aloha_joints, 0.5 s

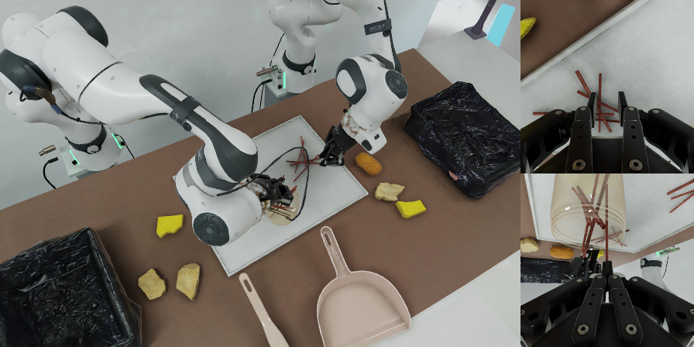R joints 16 26 9 -94 49 106 65, 513 29 144, -38 67 -64, -87 -48 2, 2. L joints -26 2 7 -132 -25 127 -59, 456 218 45, -17 -30 -94, 87 -49 0, 27. Camera 906 -237 961, -46 24 -85, 46 89 0
[-0.458, 0.042, 0.129, -2.304, -0.435, 2.224, -1.028, 0.31, 0.278, 0.452, 0.153, -1.644, 0.858, 1.857, 1.136, 0.02]

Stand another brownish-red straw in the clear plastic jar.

[-0.458, 0.044, 0.129, -2.302, -0.435, 2.224, -1.028, 0.31, 0.270, 0.487, 0.157, -1.625, 0.872, 1.867, 1.102, 0.00]
